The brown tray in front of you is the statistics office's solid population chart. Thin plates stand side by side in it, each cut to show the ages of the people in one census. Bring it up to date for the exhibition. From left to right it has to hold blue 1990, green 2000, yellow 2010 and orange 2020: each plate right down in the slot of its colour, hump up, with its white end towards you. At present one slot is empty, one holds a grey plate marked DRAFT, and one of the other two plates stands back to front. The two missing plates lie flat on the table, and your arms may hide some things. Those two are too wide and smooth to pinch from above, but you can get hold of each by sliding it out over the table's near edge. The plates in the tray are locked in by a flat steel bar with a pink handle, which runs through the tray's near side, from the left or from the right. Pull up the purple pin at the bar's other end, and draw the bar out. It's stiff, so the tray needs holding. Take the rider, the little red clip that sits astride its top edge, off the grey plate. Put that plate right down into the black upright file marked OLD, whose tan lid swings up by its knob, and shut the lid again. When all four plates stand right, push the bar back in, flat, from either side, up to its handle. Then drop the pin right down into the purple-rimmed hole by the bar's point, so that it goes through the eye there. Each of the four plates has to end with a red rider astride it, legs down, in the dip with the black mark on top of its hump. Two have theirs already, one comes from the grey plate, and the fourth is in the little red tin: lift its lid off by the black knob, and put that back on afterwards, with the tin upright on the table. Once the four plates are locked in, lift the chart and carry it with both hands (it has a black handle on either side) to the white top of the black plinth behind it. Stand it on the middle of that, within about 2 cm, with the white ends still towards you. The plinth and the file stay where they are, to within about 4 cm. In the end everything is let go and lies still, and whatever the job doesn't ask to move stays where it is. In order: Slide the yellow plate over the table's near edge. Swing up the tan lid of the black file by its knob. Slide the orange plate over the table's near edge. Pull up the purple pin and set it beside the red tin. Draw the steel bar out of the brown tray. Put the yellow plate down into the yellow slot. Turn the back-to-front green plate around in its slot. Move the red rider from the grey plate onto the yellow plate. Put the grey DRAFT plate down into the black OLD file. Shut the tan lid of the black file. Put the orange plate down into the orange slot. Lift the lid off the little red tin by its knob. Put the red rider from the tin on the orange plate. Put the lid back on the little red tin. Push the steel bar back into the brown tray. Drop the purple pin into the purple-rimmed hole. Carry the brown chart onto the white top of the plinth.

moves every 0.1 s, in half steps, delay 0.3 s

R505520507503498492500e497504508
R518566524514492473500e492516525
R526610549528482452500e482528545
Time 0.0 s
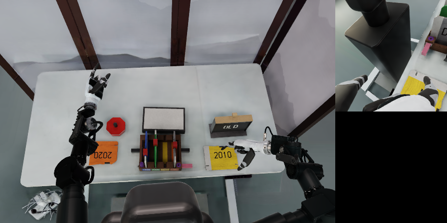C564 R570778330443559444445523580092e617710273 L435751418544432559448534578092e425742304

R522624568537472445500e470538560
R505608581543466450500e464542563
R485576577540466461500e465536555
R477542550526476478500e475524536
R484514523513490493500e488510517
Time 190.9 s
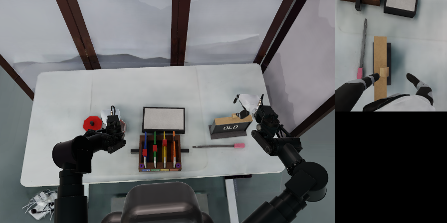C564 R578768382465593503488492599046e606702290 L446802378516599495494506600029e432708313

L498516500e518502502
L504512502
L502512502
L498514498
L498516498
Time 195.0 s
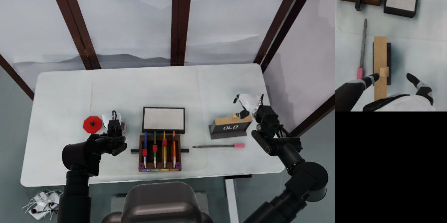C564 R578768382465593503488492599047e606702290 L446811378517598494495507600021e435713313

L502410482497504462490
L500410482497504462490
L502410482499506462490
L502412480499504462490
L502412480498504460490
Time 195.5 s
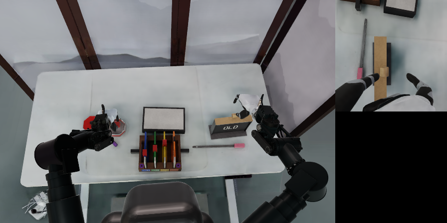C564 R578768382465593503488492599047e606702290 L449791373539591490502510599021e421696308

L504412480498506460490
L497446490500502478490
L496482498501500494490
hold
hold
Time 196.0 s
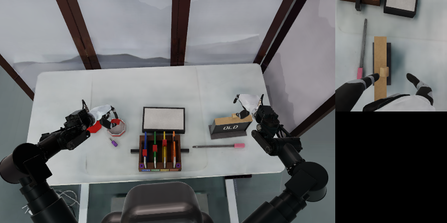C564 R578768382465593503488492599047e606702290 L451771368566574485511511599021e406688298

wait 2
L510504497500500496490e500504502
L531516489497502486490e497520508
L560534475491504471490e495542514
L580548463486504459490e492564519
L586554456485502448490e490582517
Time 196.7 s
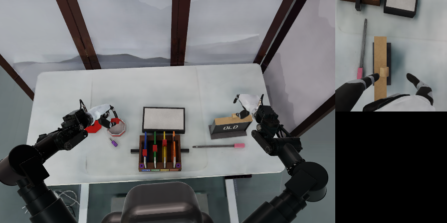C564 R578768382465593503488492599047e606702290 L452770368569571485512510599021e404689297

L585550453485496442490e487594511
L574544457486490438490e486602503
L558534461486484438490e487604493
L537530467485478442490e487600485
L518524476489476449490e490592477
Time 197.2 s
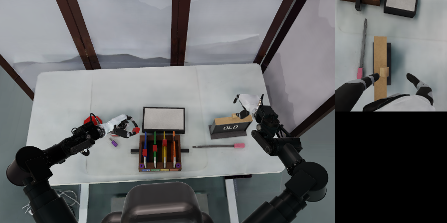C564 R578768382465593503488492599047e606702290 L474777360592533480518511598021e401706300

L504522482492476459490e490578475
L495520489493480471490e494560475
L495516491493488483490e495536484
L496510496497494494490e499516494
L500504498
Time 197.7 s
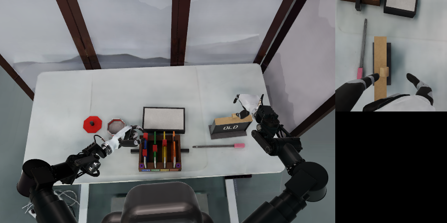C564 R578768382465593503488492599047e606702290 L481780355599487497505512599021e399727296

hold
hold
hold
hold
hold
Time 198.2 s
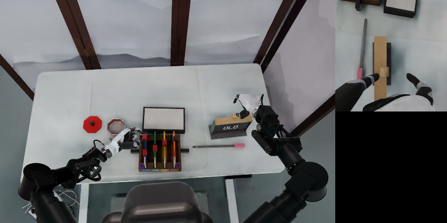C564 R578768382465593503488492599047e606702290 L480782354598482502501514599021e398731294

hold
L500508500498504500490
L498516502498508500490
L496522502
L498520500
L500518498e497526486
L500518498e497528484
L496522498
L498516498
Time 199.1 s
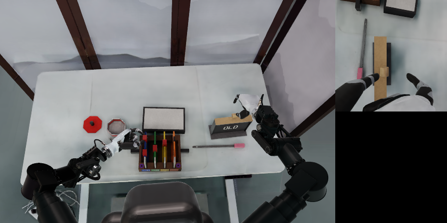C564 R578768382465593503488492599047e606702290 L480785355598481498505515599021e400733295

L500504500
hold
L500500500500500500517
L500500500500500500517
L500500500500500500510
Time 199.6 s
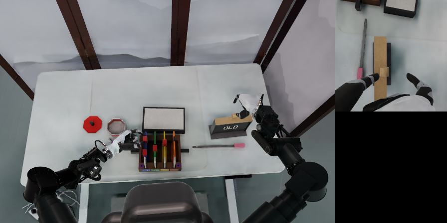C564 R578768382465593503488492599047e606702290 L480788354598482498504515599021e400736293

hold
hold
hold
hold
L474498504500500504505
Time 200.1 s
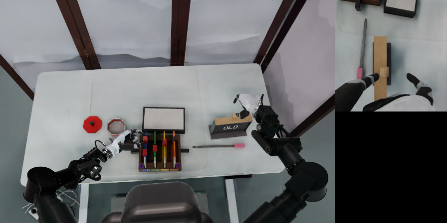C564 R578768382465593503488492599047e606702290 L480788354598482498504515599028e399736292

L453494506499500506505
L445492509e472490477
L461486514501500514500e473478484
L464486521498500526500
L471470530499500528500
L473466534501500528500
L484478521503500516500
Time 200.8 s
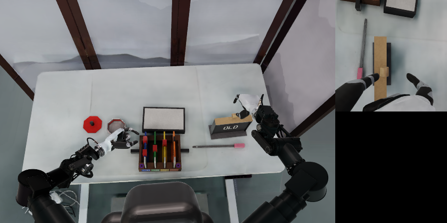C564 R578768382465593503488492599047e606702290 L471787356599490498504517598030e395733290

L493486509504500504500
hold
hold
hold
L494508501499500506500e500498500
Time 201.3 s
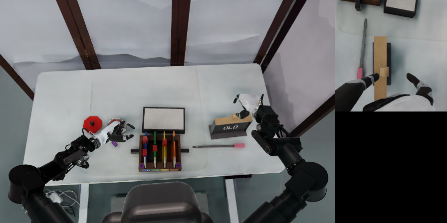C564 R578768382465593503488492599047e606702290 L468782361600504498502517599030e393724291

L485526509500502518500e504500504
L466550519501502534500e507500507
L445566533501502550500e511502511
L420572545503498560500e513504513
L397566555504492567500e515504513
L376556559504488569500e515504513
L366536562506484567500e517504514
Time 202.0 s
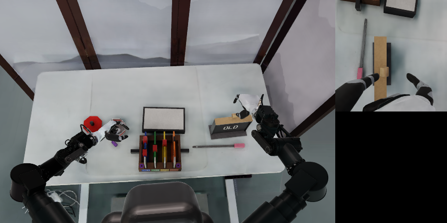C564 R578768382465593503488492599047e606702290 L458794365594534496498517599030e394724293

L366516560506482563500e515502513
L383500552507482553500e515502511
L408490538507484539500e511502509
L446490521504490522500e506502505
L479494510503496508500e504500502
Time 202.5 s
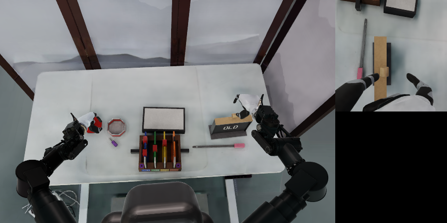C564 R578768382465593503488492599047e606702290 L425805379558581508479506597030e398725295

hold
hold
hold
hold
R484500503500494498500e495502506
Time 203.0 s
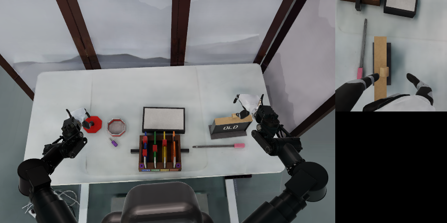C564 R578768382465593503488492599047e606702291 L414803382545588513472500596030e399725296

R445502511505480494500e484506521
R386506518509458491500e464512541
R330510515511438489500e446518559
R289516501511424487500e428524568
R263524474512414483500e411528570
R254532445510408483500e400532565
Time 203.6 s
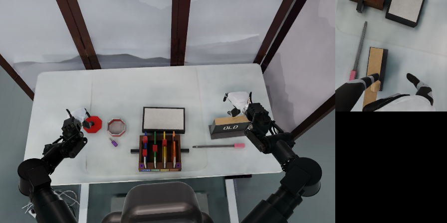C564 R564768385470595501468488594047e601704296 L415803383545588513472500596030e399725297

R262538418508408483500e392534556
R286544400508414483500e394534545
R317544391505422484500e399530533
R357540397503434486500e412526520
R395530414503450490500e431522512
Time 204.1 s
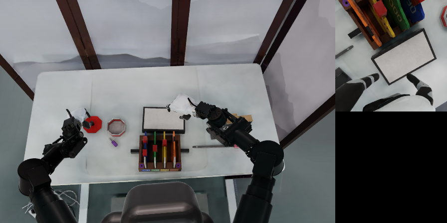C564 R509774375488599495410491543047e580710310 L415803383545588513472500596030e399725297

R437518444501470494500e457514506
R474508476500488498500e482506502
R495504493
hold
hold
